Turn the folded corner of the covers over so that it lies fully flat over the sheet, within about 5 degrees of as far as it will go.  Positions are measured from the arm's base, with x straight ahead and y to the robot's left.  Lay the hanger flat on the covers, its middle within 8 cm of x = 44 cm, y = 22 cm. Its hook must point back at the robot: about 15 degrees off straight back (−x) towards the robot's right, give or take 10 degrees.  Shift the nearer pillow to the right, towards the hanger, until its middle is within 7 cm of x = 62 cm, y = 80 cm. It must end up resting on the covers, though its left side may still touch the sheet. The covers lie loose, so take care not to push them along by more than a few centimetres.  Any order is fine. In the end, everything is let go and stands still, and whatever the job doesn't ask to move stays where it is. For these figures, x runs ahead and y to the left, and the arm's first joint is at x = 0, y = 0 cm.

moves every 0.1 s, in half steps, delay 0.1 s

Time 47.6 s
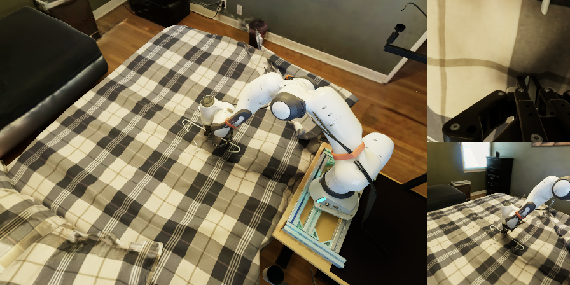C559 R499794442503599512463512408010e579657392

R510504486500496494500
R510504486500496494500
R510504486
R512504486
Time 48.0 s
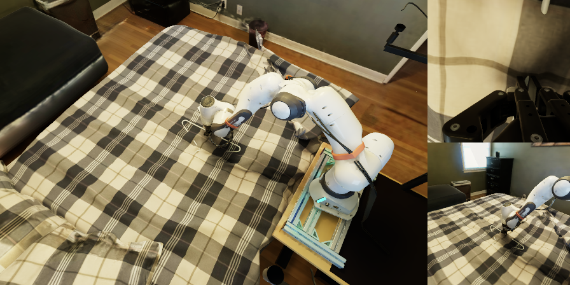C559 R499794442503599512465512407010e579657392

R512504486
R512504486
R512504486
R512504488
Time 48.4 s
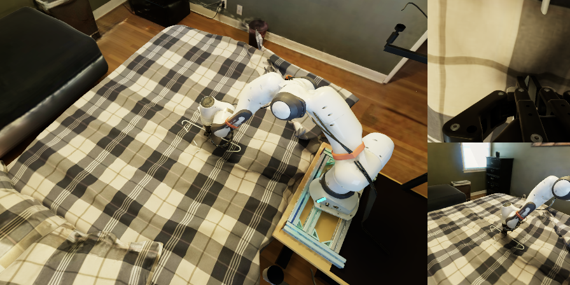C559 R499794442503599512465513407010e579657392

R512504488
R512504488
R510504488
R510504490
R510504486498494494500
R509504482498488494500
R509504478498476492500
R509504474498470492500
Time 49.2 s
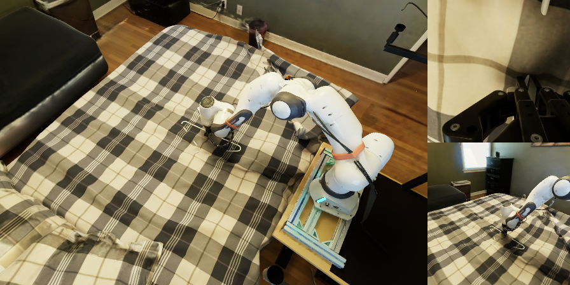C559 R499794441503599512469513406010e579657392

R509506472496464490500
R511506470496462490500
R511506470496462490500
R513504470498462492500
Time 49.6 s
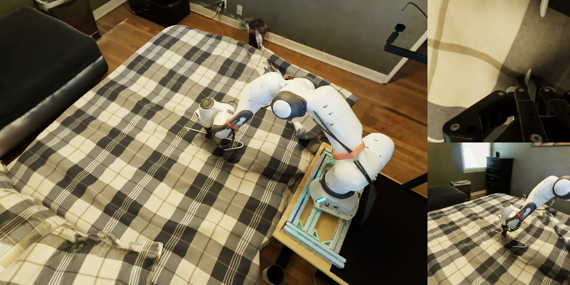C559 R498795439503599512486512402010e580657392

R513504470498462492500
R515506469496462492500
R515506469496460490500
R517506469496460490500
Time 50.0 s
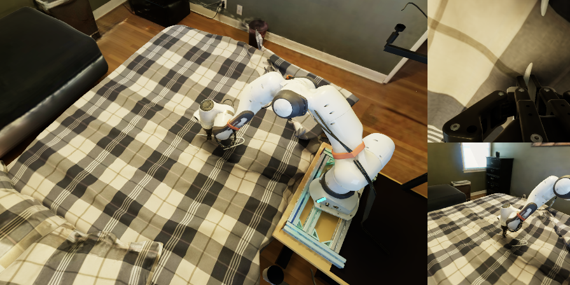C559 R498795436503599512506512401010e580656393

R517506469498460490500
R517506467498462490500
R519506467498462490500
R519506467498462490500
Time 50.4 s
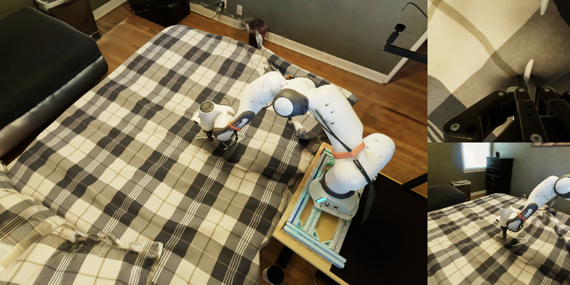C559 R498795434503599512526511404010e581656393

R519506467496462490500
R519506469496462490500
R521504469498466492500
R521504469498470492500
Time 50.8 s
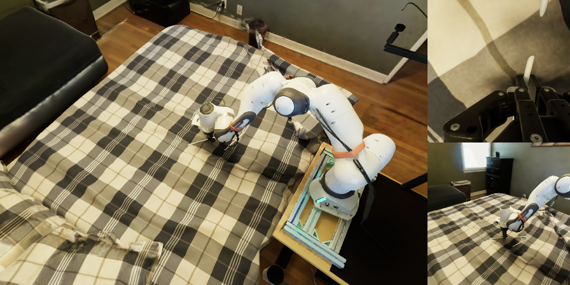C559 R498796431503599512544509411010e581656394

R521506467498480494500
R521506467498488494500
R521506465500494496500
R521506461
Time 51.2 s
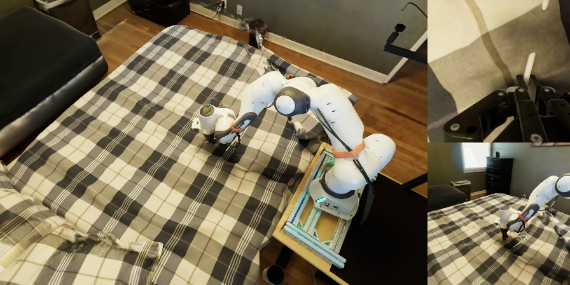C559 R498796428503599512553508416010e581655394

R521506457
R519506455
R518506453
R516504453
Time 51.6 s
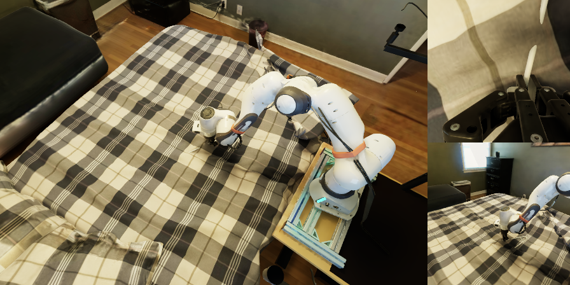C559 R500796424504599511556507417010e581654393

R515504456
R500500500500500500500
R500500500
R500500506
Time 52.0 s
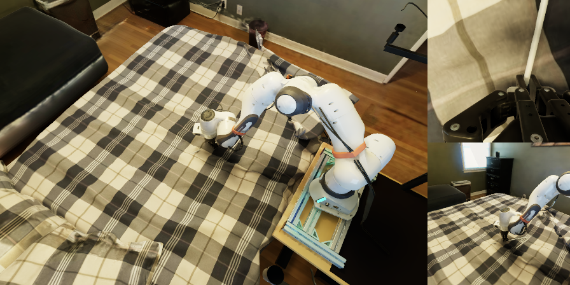C559 R500797421504599511556506418010e581653392

R498500506
R498500506
R498500506
R498500506
R498500506
R498500506
R500500502502504500500
R500500498502506500500
R500502492502506500500
R499502484502506500500
R499502478502506500500
R501502472502506500500
R501502466
R503502460
R503502458
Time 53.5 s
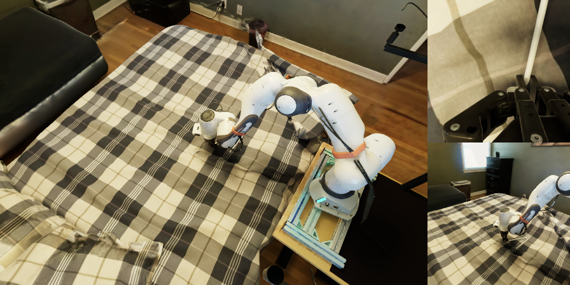C559 R500797420504599511556506417010e581653392

R505502458
R507500458
R509500458
R511498458
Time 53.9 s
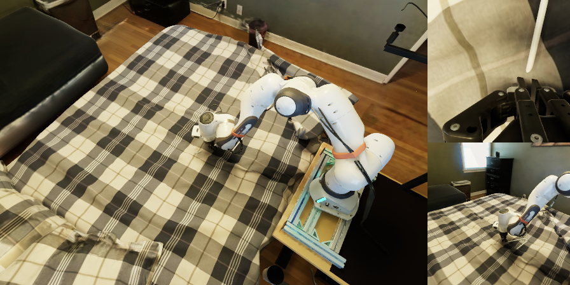C559 R499797417505599510556506417010e580653391

R511498458
R511498458
R511496460
R511496460
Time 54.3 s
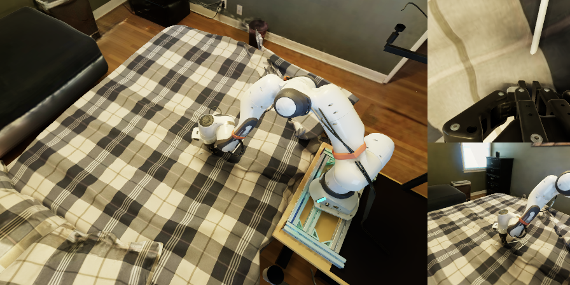C559 R499798413505599510556506417010e579652390

R511494462
R511494462
R511494462
R511492464
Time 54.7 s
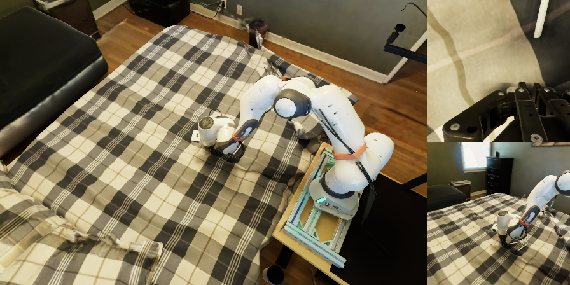C559 R499798410505599509555505417010e578651389

R511492464
R511492464
R509490466
R509490466
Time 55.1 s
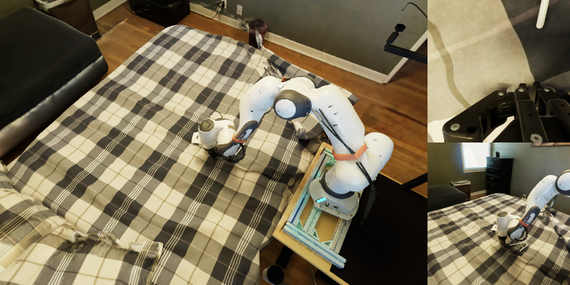C559 R500798406505599509555505417010e578651388

R509488466
R509488466506502502500
R509488468506502502500
R509486474506502502500
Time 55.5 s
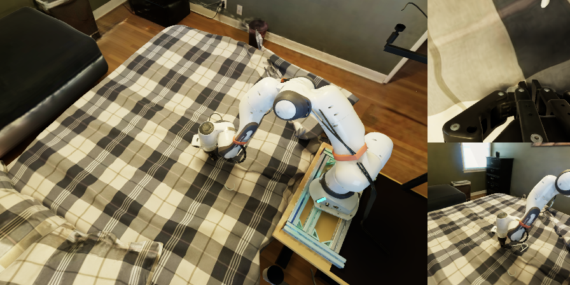C559 R500799403505599509555505417010e577650387

R509486474506502502500
R507486474506502502500
R507484478506504502500
R507484478504504502500
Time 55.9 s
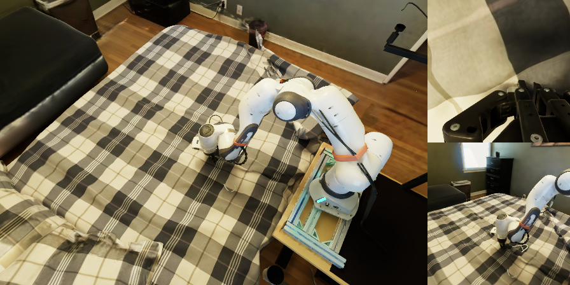C559 R500799400505599509556505417010e576650386

R507484478504504502500
R507484482504502502500
R507484484506502502500
R506482486506502502500
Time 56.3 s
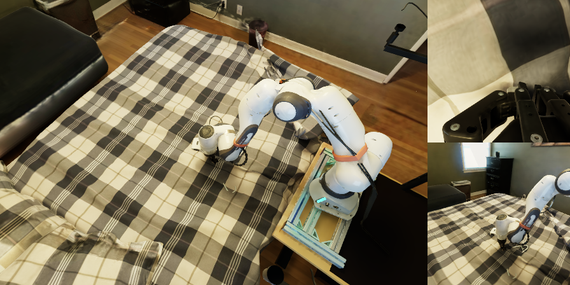C559 R500799398506599509556505417010e576649385

R506482488506504502500
R506482490506504502500
R506482492506504502500
R506482494
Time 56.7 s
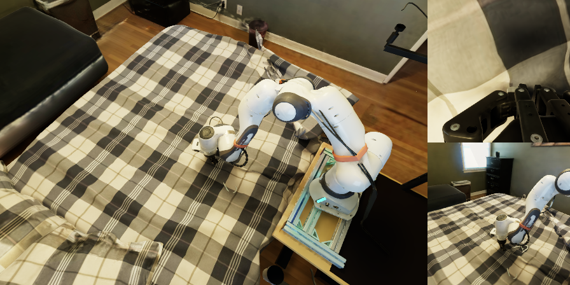C559 R501799397506599510555505417010e575649384

R502482498
R498482504
R498486506
R498492506
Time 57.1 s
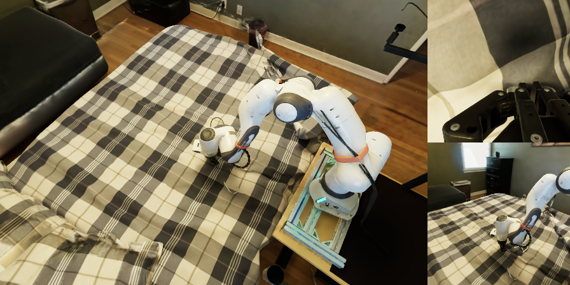C559 R501798396505599512554507416010e575647383

R498500504
R498504502
R498506500
R498506500
R498506500
R498506500
R498506500
R498506500
R498506500
R498506500
R496504500
R496504500
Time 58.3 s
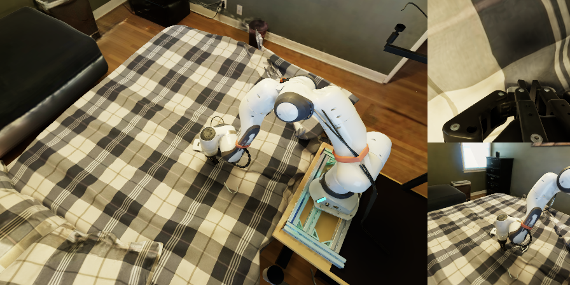C559 R502797397505599512554507416010e576646383

R494502502
R494502502
R494500502
R496500500
hold
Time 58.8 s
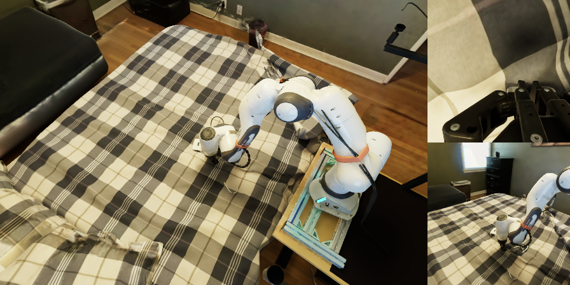C559 R501797397505599512554507416010e575646383

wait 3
R500500500
R506504502
R510506504
R512508506
R514510506
R514508506
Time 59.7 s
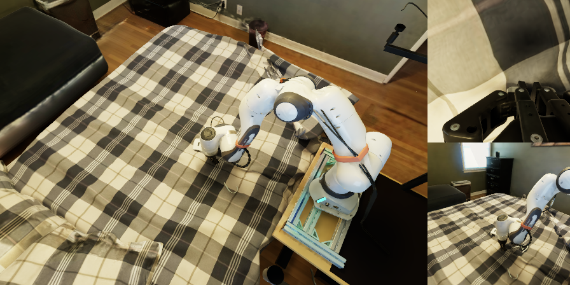C559 R502798397505599512554507416010e576647383

R514506506
R512504504
R510502504
R510500502
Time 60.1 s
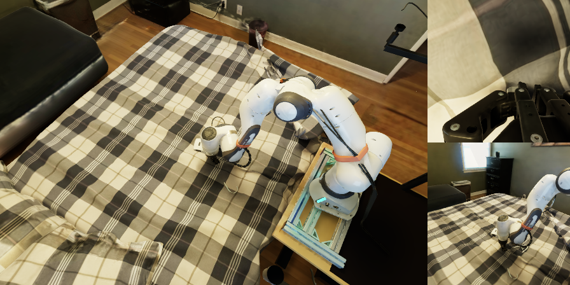C559 R502799398505599511554507416010e576648384

R510498502
R510498502
R510498502
R510498502
R508498500
R508498500
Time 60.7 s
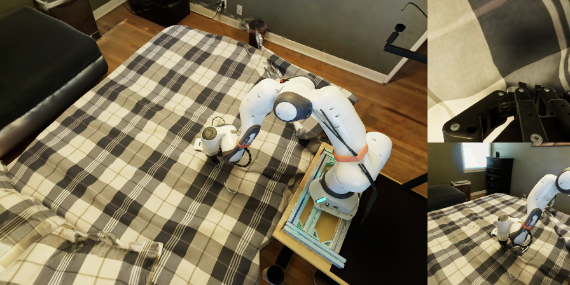C559 R503799398505599511554507416010e576648384

R508498500
R508498500
R508498500
R508498500
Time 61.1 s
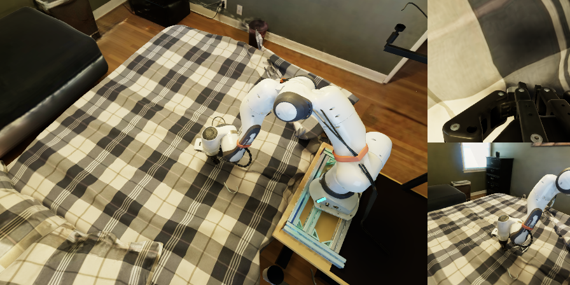C559 R503799398504599511554507416010e576647384

R506498500
R504498500
hold
hold
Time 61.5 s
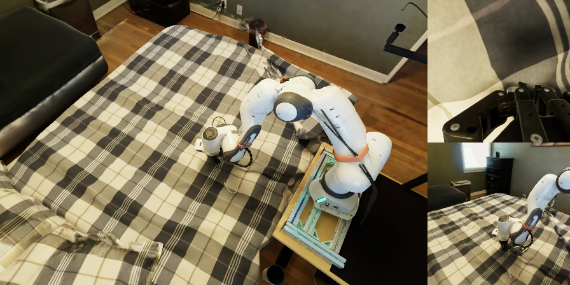C559 R504799398505599512554507416010e576647384

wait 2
R498498500500500500490
R498498500500500500490
R498498500500500500491
R498498500500500500492
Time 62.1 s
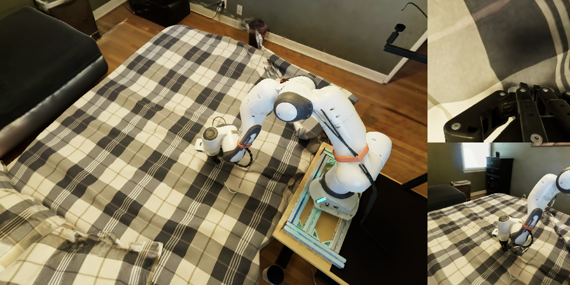C559 R504799398505599512554507416007e576647384

R498498502500500500492
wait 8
R498484500
R498468500
R500454498
R502444494
R506438488
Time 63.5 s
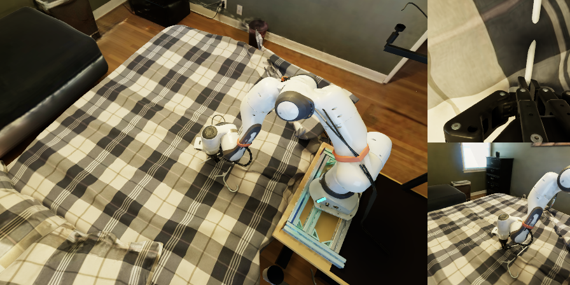C559 R503795399504599513555509417007e577645383

R509434482
R509448460494490498492
R508462442492478498492
R506480426492470498492
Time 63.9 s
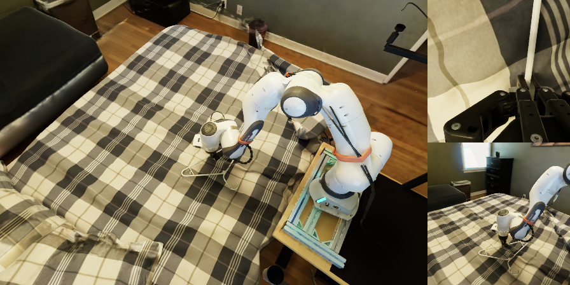C559 R502787398504599513557509419007e579639382

R505492418492466500492
R501498418492464500492
R497498420494464502492
R493498422494462504492
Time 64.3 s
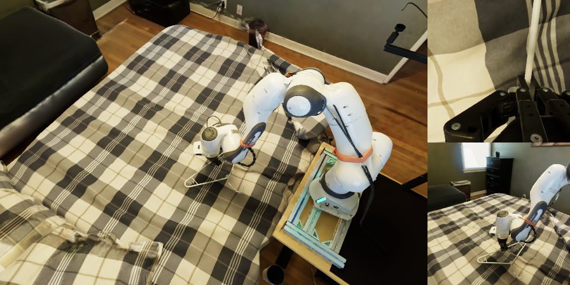C559 R503786387504599510570505429007e579636380

R490498424494462504492
R487496422494462506492
R485496422494462506493
R485498422494462506493
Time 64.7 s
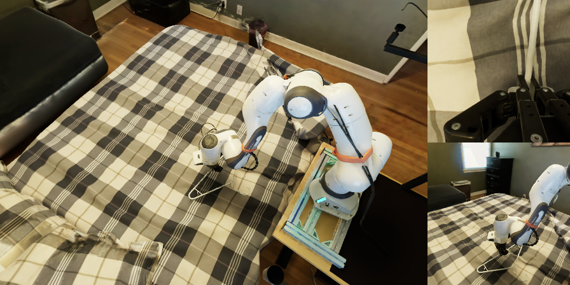C559 R502786376503600509582502443007e578636379

R485500422494460506493
R486510428494464506493
R486520432494468506493
R486520450494478508493
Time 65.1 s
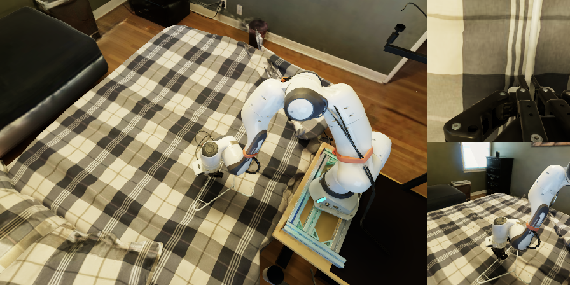C559 R502786366502600508591501459007e577636377

R485534466494488508493
R485544480494494508493
R486550488494496506493
R484550491494498506493
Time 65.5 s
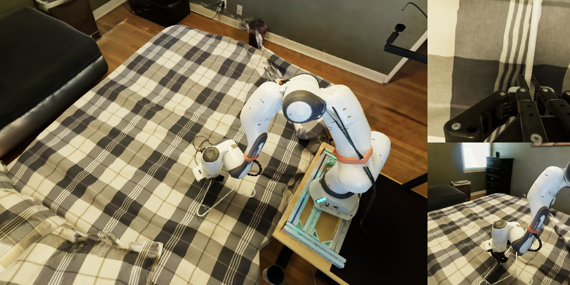C559 R502789362502600508594501466007e576637375

R478546491494500508493
R474542491494500508493
R472534491496500508493
R474532491496500508493
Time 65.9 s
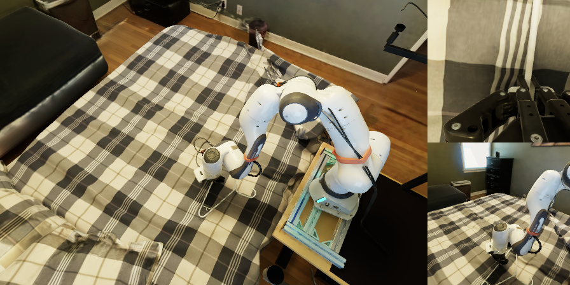C559 R503793362502600507594500467007e574640376

R474532491496500508493
R476534491496502508493
R476534491496502508493
R476528491496502508493
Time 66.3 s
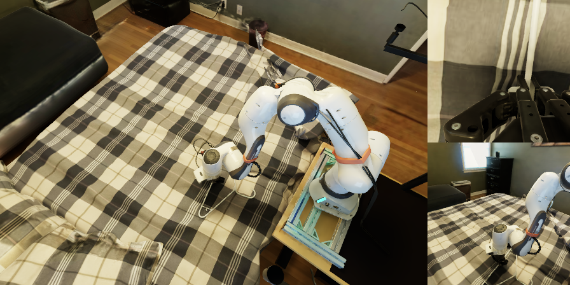C559 R503795362502600507594500467007e573642376

R476524491496502508493
R476520491496502508493
R476518491496502508493
R478518491498502508493
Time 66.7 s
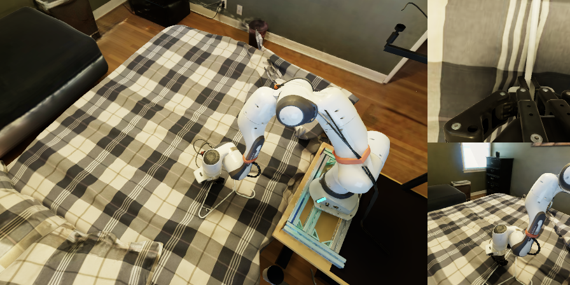C559 R502796362501600506595501468007e573643376

R482516493498502506493
R488512494
R492506496
hold
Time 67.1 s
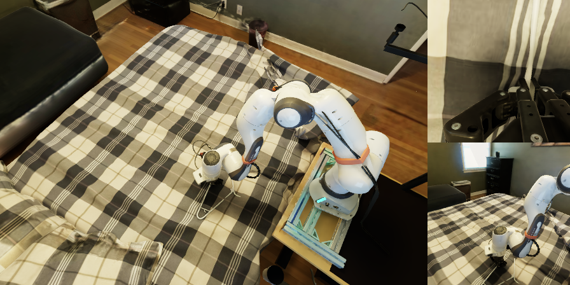C559 R500799361499600505594503467007e571645376

hold
hold
hold
R504498500
